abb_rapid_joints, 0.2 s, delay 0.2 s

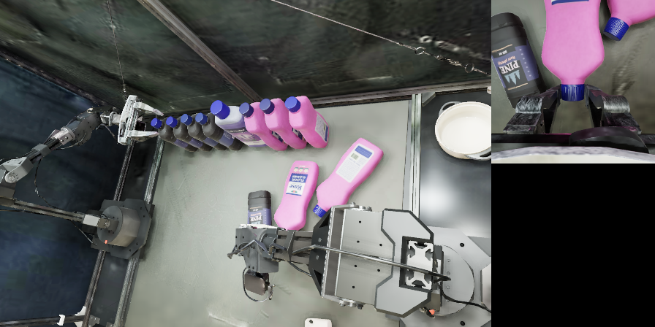R joints -1 0 37 -11 48 -77, 38 -148 66, 11 11 -99, -10 -99 -13, 30. L joints 86 1 34 -73 77 -51, 309 247 199, -1 -93 -37, -100 3 -5, 53. Camera 0 -500 823, 24 54 -81, 16 -84 -51
T_ROB_R: MoveAbsJ [-1.5,-0.4,36.6,-10.7,48.1,-77.3], vmax, fine, tool0;
T_ROB_R: g_MoveTo 30.3;
T_ROB_L: MoveAbsJ [86.4,0.8,34.1,-72.9,76.7,-51.3], vmax, fine, tool0;
T_ROB_L: g_MoveTo 53.3;

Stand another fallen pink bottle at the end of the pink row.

T_ROB_R: MoveAbsJ [-9.2,-3.5,32.7,1.5,53.4,-90.4], vmax, fine, tool0;
T_ROB_R: g_MoveTo 0.0;
T_ROB_L: MoveAbsJ [83.2,-2.7,32.9,-70.1,74.8,-53.8], vmax, fine, tool0;
T_ROB_L: g_MoveTo 54.3;
